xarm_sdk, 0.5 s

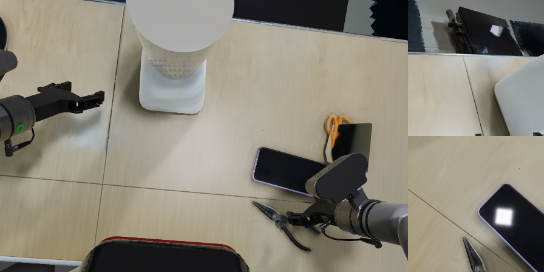R 141 -275 74, 3 17 -98, 58 -81 -13, 64. L 314 178 138, 46 -40 -79, -23 -91 34, 66. Camera 161 10 848, 13 -9 -99, 8 -99 10
right.set_servo_cartesian([140.9, -274.8, 74.5, -172.7, -6.9, 34.7])
right.set_gripper_position(826)
left.set_servo_cartesian([314.2, 177.9, 138.2, 157.0, -30.7, -1.8])
left.set_gripper_position(850)

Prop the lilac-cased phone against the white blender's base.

right.set_servo_cartesian([150.0, -290.5, 73.1, -168.8, -9.2, 25.7])
right.set_gripper_position(850)
left.set_servo_cartesian([275.2, 114.9, 126.5, 153.5, -23.0, -1.0])
